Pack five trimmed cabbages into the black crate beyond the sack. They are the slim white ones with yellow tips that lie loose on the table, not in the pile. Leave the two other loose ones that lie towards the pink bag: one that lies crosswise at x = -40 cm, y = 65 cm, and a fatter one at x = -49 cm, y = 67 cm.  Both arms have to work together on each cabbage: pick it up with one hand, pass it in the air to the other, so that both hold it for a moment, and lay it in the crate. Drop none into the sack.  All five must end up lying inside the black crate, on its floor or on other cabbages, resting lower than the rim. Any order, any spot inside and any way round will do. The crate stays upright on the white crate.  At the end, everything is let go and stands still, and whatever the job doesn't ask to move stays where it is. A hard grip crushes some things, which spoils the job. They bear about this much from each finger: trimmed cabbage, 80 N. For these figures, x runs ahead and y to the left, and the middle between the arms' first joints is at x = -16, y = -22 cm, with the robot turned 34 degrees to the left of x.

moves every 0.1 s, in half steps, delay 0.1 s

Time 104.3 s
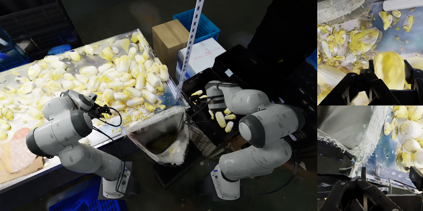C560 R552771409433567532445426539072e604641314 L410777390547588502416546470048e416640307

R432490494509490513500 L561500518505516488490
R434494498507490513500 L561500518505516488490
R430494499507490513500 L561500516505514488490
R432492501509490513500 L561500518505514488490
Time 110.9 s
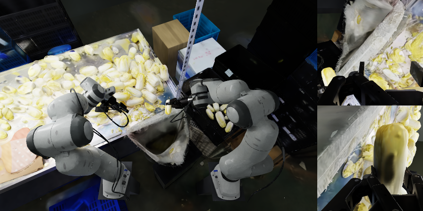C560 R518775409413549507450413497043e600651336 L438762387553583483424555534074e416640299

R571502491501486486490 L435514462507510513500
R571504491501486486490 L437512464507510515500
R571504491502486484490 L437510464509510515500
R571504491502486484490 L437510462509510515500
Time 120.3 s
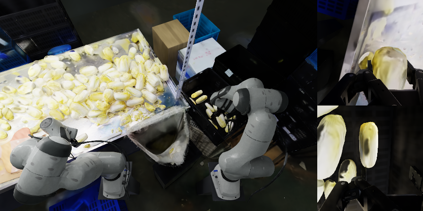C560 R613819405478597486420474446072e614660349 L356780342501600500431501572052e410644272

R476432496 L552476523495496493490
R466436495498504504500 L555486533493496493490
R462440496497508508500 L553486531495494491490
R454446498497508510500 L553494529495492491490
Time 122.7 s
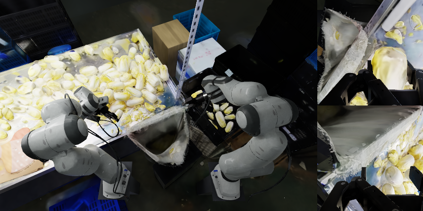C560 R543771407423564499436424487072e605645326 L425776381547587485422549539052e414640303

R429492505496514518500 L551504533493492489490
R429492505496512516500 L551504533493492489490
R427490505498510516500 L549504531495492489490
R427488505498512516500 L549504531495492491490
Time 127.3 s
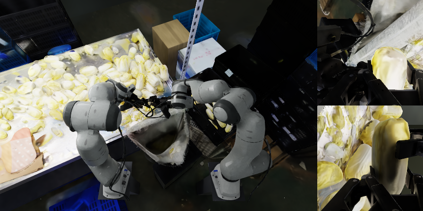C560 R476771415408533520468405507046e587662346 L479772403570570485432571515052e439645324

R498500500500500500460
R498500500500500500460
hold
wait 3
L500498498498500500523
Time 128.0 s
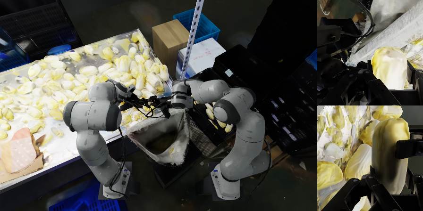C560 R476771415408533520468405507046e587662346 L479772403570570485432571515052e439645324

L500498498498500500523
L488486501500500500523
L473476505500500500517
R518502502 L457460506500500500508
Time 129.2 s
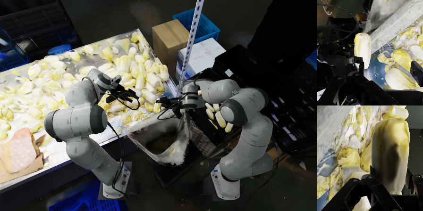C560 R499773413409539516461408504046e595655341 L458751407570570485432572515075e426642316

R568502486501488488490 L484486500
R570504487501486486490 L492494497
R568502486501486486490 L494498495
R568504486501486486490 L498500496
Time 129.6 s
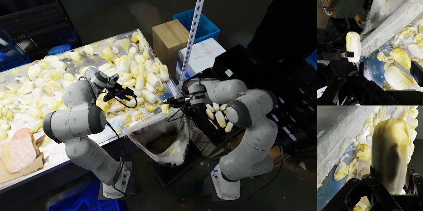C560 R514774411413548509452412498046e599652337 L457749408570570485432572515075e425641316

R568504486502484484490
R568504486502484484490
R569502489502484484490
R570504487502484482490
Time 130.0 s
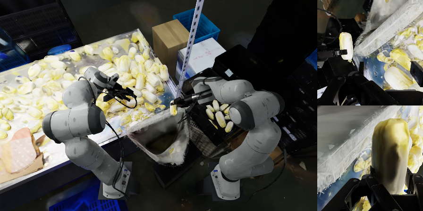C560 R528775409418557501443419490046e602649333 L457749407570570485432572515075e425641315

R570504487502484482490
R567504492502484482490
R569506495502484482490
R570508505502484482490
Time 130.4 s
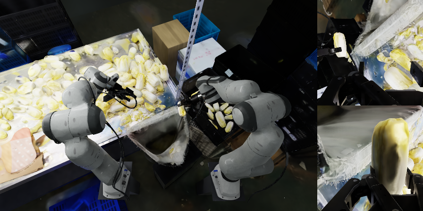C560 R542777408427568494434427481046e604648331 L456749407570570485432572515075e425641315

R567508508500484482490
R565510518500484482490
R562512522502484482490
R560514528502484482490
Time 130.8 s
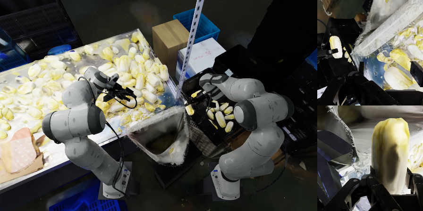C560 R556779412438577487428437471046e606648332 L456749407570570485432572515075e425641315

R557514532502484482490
R555514537502486484490
R552516539500486484490
R554516539500486484490
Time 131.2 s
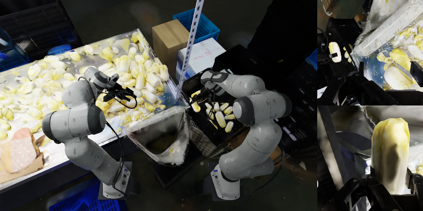C560 R567782419449584483424447462046e607651338 L456749407570570485432572515075e425641315

R552514541502486484490
R552514539502488484490
R553516537501488486490
R530508521499494492490
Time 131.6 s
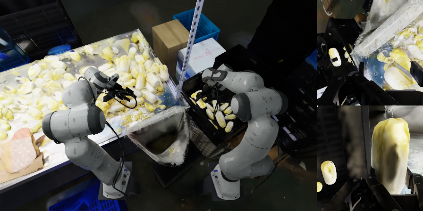C560 R578785428460590481423456454046e608655343 L456749407570570485432572515075e425641315

R528508519499494494490
R530506519501494492490
R536508526501494492490
R521506512498496496490
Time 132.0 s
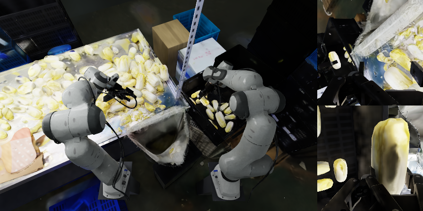C560 R584787433465592480423460451046e608658347 L456749407570570485432572515075e425641315

R515504509
R517502510500498496490
R521506510
R515504508
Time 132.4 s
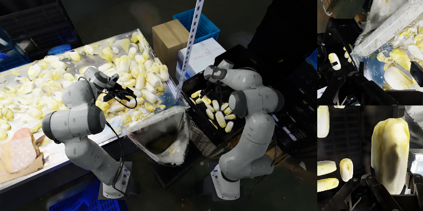C560 R587788435467592480423462450046e609660349 L456749407570570485432572515075e425641315

R513504507498498498490
R515502508
R513502507
R514504505500498498490
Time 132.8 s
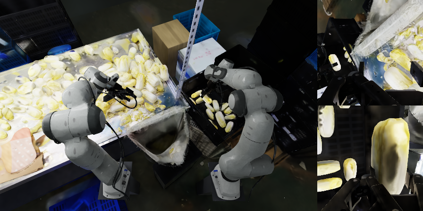C560 R589788437468593479423462449046e609661350 L456749407570570485432572515075e425641315

R510502503
hold
hold
R502500496
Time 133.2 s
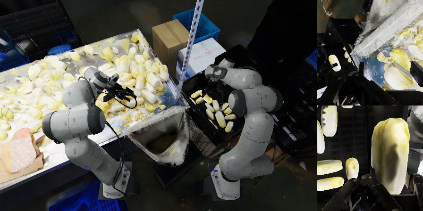C560 R590789438469593479423463449046e609662351 L456749407570570485432572515075e425641315

R502500496
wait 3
R500514498
R500530500
R500552502
R498564504
R498566504
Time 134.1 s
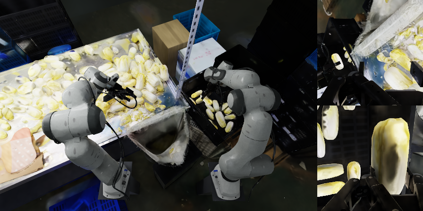C560 R590798437470593479423463449046e609665354 L456749407570570485432572515075e425641315

R497564506
R497562506
R497564506
R498564504
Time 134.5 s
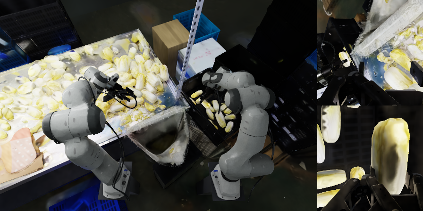C560 R590811437470593479423463449046e609672360 L456749407570570485432572515075e425641315

R498564504
R498564504
R497564506
R497564506
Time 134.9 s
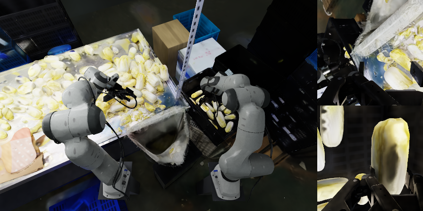C560 R590825437470593479423463449046e609681365 L456749407570570485432572515075e425641315

R497564506
R498564504
R498566504
R498560504
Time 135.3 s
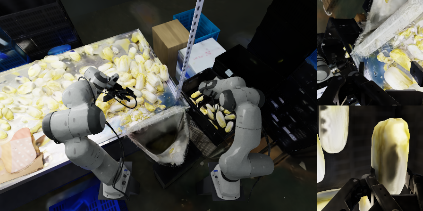C560 R590838437470593479423463449046e609690370 L456749407570570485432572515075e425641315

R497550506
R499538506
R500520504
R498518502
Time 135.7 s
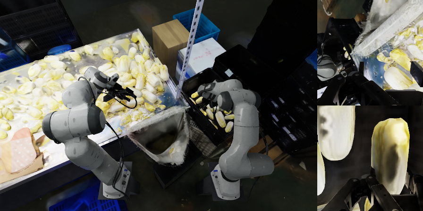C560 R590846437470593479423463449046e609697372 L456749407570570485432572515075e425641315

R496518502
R498524504
R500520504
R500514504
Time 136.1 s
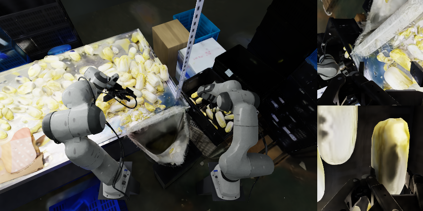C560 R590850437470593479423463449046e609700373 L456749407570570485432572515075e425641315

R498514502
R498518502
R498516502
R498508504
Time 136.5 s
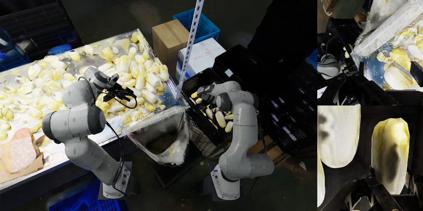C560 R590853437470593479423463449046e609702373 L456749407570570485432572515075e425641315

R498502504
hold
hold
hold
R500502500500500502524
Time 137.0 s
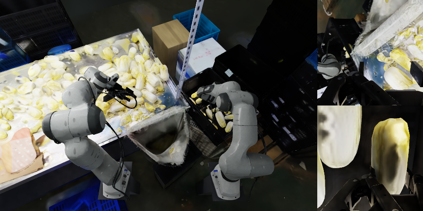C560 R590853437469593479423463449046e610702374 L456749407570570485432572515075e425641315

R500500500500500500524
R500494500500500500524
R498488500500500500517
R500466498500500500508
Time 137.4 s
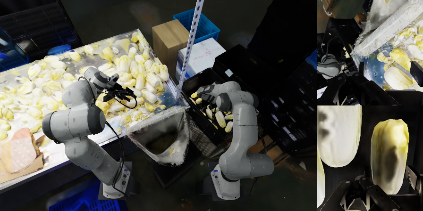C560 R590852438469593479423463448070e610700373 L456749407570570485432572515075e425641315

R502448496
R505418492
R505404488
R512396479
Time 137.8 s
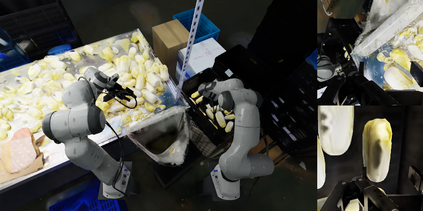C560 R590837438468593480423463448070e610690369 L456749407570570485432572515075e425641315

R517396471
R524400462
R524402458
R529406453
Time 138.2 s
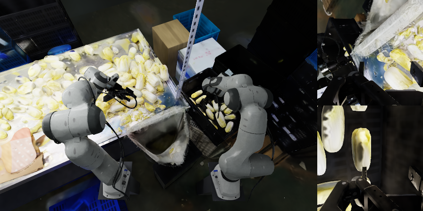C560 R594815432468593480423462449070e611672359 L456749407570570485432572515075e425641315

R533410449
R535412445
R535416445
R531424449
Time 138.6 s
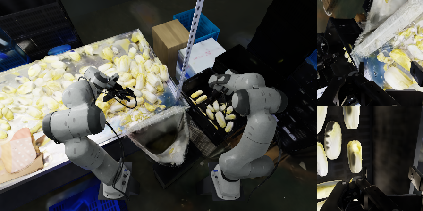C560 R601796422468593480423462449070e612658346 L456749407570570485432572515075e425641315

R528432455
R524444462
R521450466
R519460472
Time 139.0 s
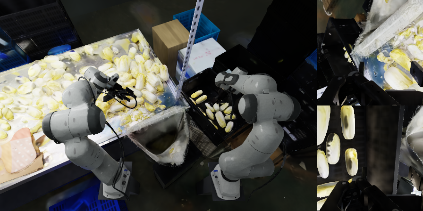C560 R605783415468593480423462449070e613649334 L456749407570570485432572515075e425641315

R516466475
R512478483
R507486487
R505494492
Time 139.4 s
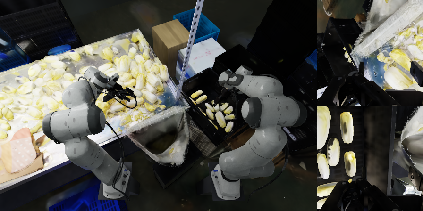C560 R607778411469593480423463449070e613646329 L456749407570570485432572515075e425641315

R503498494
R502500496
R502500496
R502500496
R502500496
hold
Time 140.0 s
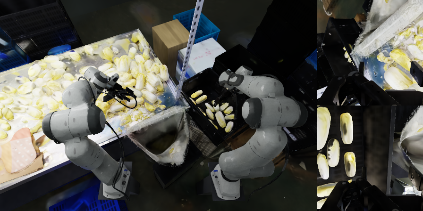C560 R608777411469593479423463448070e613646328 L456749407570570485432572515075e425641315

hold
hold
hold
hold
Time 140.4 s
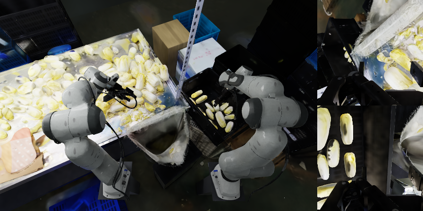C560 R608777411469593479423463448070e613646328 L456749407570570485432572515075e425641315

hold
hold
hold
hold
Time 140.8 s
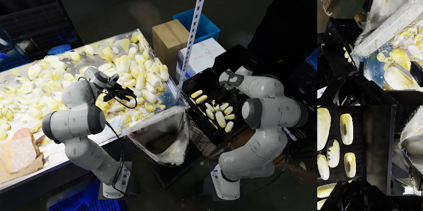C560 R608777411469593479423463449070e613646328 L456749407570570485432572515075e425641315

hold
hold
hold
hold
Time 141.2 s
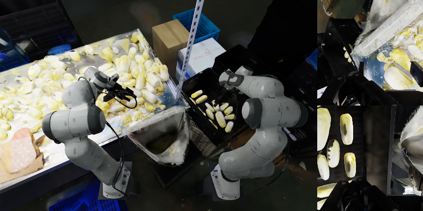C560 R608777411469593479423463449070e613646328 L456749407570570485432572515075e425641315

done
